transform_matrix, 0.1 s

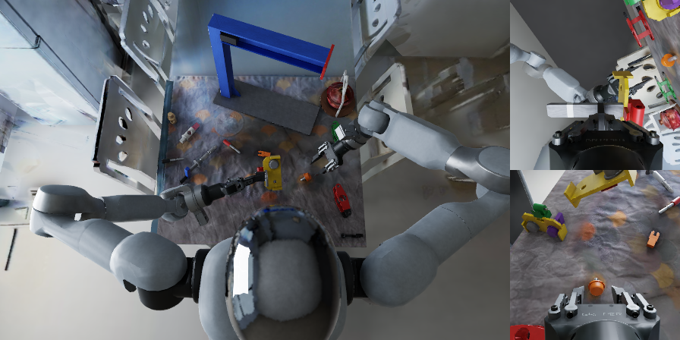R 373 -167 82, -24 49 -84, 94 33 -8, 43. L 305 26 190, 29 -94 17, 50 0 -87, 10. Camera -8 28 1217, 31 1 -95, 2 -100 -1
right matrix: -0.238 0.940 -0.244 0.373 0.807 0.331 0.490 -0.167 0.541 -0.080 -0.837 0.082; gripper: 0.043
left matrix: -0.815 0.498 0.294 0.305 -0.338 0.003 -0.941 0.026 -0.470 -0.867 0.166 0.190; gripper: 0.010

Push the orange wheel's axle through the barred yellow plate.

right matrix: -0.283 0.934 -0.220 0.373 0.805 0.356 0.476 -0.170 0.522 -0.043 -0.852 0.075; gripper: 0.044
left matrix: -0.816 0.498 0.294 0.305 -0.338 0.002 -0.941 0.026 -0.470 -0.867 0.166 0.190; gripper: 0.000
